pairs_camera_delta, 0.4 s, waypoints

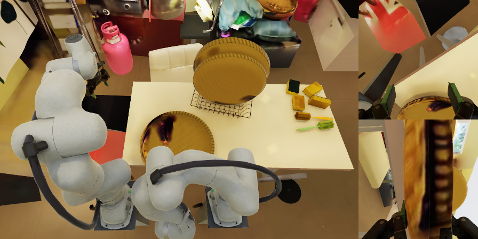R -20 297 1171, 5 -88 48, 1 -48 -88, 47. L -414 -150 1128, -2 48 88, 57 -72 41, 87. Camera 1193, 2 -48 -88

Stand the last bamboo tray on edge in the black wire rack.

R: position x=+1 y=-17 z=-30 rotation rx=-2.9 ry=-0.2 rz=+0.1 grip=-40 | L: position x=+0 y=+0 z=+0 rotation rx=+0.0 ry=+0.0 rz=+0.1 grip=+1
